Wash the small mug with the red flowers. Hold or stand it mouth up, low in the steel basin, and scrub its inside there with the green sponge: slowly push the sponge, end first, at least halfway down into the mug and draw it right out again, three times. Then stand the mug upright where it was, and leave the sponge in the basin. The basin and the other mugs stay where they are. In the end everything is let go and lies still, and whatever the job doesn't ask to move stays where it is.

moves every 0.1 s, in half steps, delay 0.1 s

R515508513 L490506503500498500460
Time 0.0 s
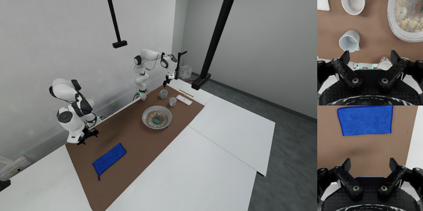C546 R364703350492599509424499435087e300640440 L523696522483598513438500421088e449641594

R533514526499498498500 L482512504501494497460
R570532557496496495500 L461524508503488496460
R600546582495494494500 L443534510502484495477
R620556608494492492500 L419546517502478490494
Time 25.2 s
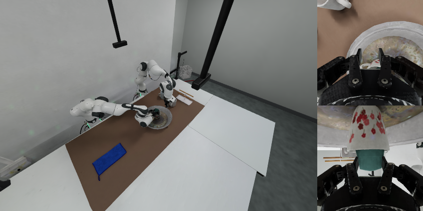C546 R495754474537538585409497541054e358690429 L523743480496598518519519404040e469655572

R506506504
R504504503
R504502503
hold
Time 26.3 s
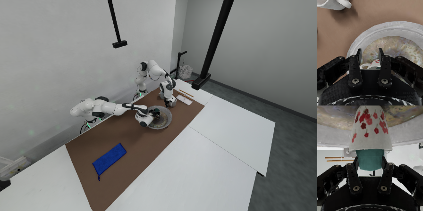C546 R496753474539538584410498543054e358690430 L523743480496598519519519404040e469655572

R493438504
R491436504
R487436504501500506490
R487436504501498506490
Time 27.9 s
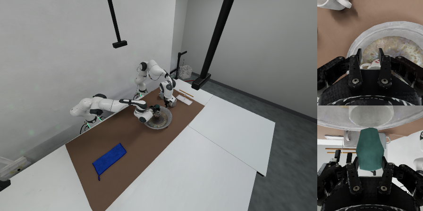C546 R496739475539538584410497543054e355684431 L523743480496598519519519404040e469655572

R493538499
R495534498
R495532498
R496530500
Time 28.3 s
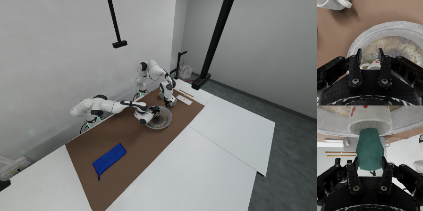C546 R496745475539538584410497543054e356686430 L523743480496598519519519404040e469655572

R496532500
R496532500
R496532500
R496524500
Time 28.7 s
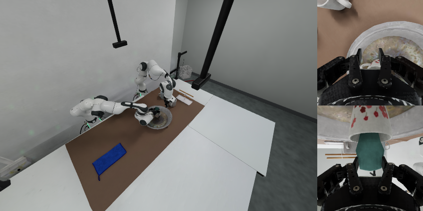C546 R496749474539538584410497543054e357688430 L523743480496598519519519404040e469655572

R496520502
R496518502
R496518502
R496514502
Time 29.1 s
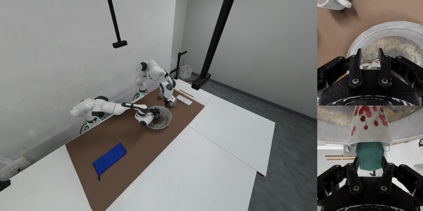C546 R496752474539538584410497543054e357689430 L523743480496598519519519404040e469655572

R496516502
R496518502
R498516501
R498510501
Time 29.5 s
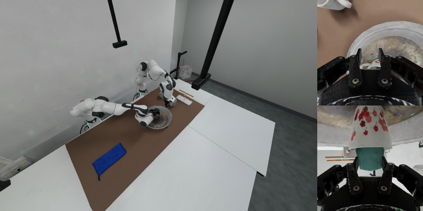C546 R496754475539538584410497543054e358690430 L523743480496598519519519404040e469655572

R498506501
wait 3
R498488501
R497474499
R497462499
R497450499
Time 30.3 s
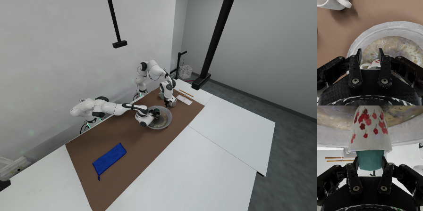C546 R496754475539537584410497543054e358690430 L523743480496598519519519404040e469655572

R496442500
R492440502
R490440503
R488442503
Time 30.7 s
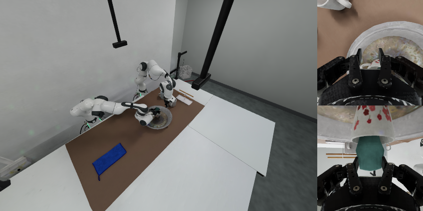C546 R497747474540537584410500544054e357688430 L523743480496598519519519404040e469655572

R487442504501498506490
R486444503501498506490
R486432503501498506490
R485422501501498506490
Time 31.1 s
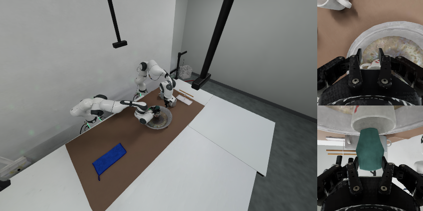C546 R497740474541537583410500544054e356684431 L523743480496598519519519404040e469655572

R466422463501498506490
R447428423501498506490
R425454379501498506490 L480502485500500500506
R408478349502498508490 L456504470500500500506
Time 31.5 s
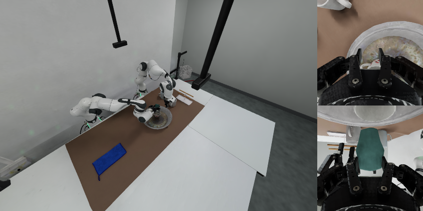C546 R495730467541537583410500544054e352681428 L522743480496598519519519404040e468655571

R401496348502496508490 L414510442500500500505
R404502362501496506490 L378514419
R417502398500496504490 L365532410
R431502427 L368550408
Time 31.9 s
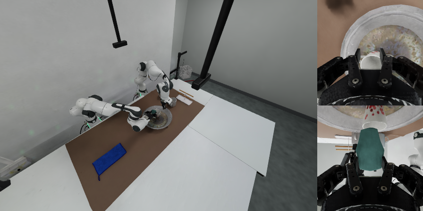C546 R485730442541536584410499544054e347678421 L508744471497598519519519404046e466655568

R448498467498496505490 L411570432
R463496492498496505490 L454584456
R470494506498496505490 L490566476
R471496510498496505490 L507544488
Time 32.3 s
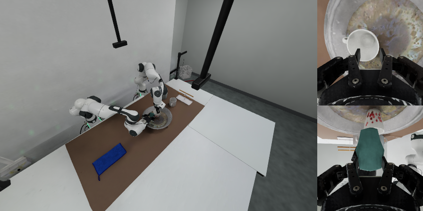C546 R482731437541536584410498544054e345677418 L495753464497598519519519404046e464657564

R473496509498496505490 L511520490
R473496509 L509506491
R476496505 L507502492
R480496501 L507502492
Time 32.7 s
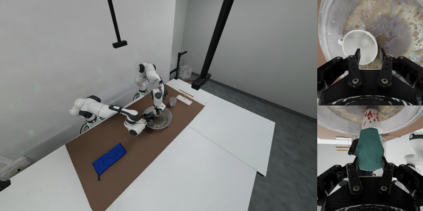C546 R480730439539537584410498543054e344676418 L495755464496598519519519404046e465658563

R487498495 L507502492
R493500495 L505502491
R498502496 L503504492
R502504499 L498504492
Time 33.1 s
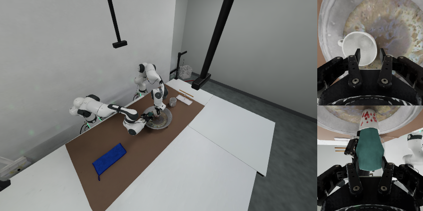C546 R478730438538538584410497543054e343674419 L496755463497598518519519404046e465659562

R503504501 L497504495
R504502500 L498502496
R504500500
R504500500
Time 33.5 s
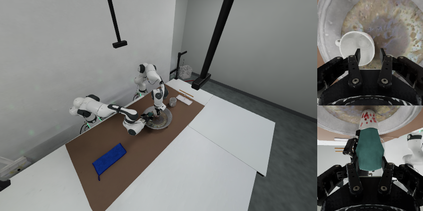C546 R478730438538538584410497543054e342674418 L496756462496598518519518404046e466659562

R504500500 L500498504
R504500500 L498498505
R504500500 L498498505
R504500500 L498498505
R504500500 L500498504
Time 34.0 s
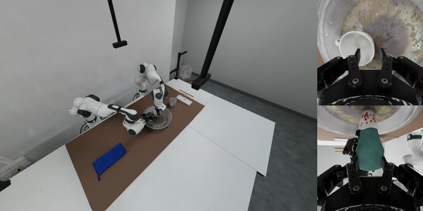C546 R478730438538538584410497543054e342674418 L496756462496598518519519404046e466660562

R504500500
R504500500
R504500500 L499512503
R504502500 L499524503
R504504498 L498534501
R504504498 L498540501
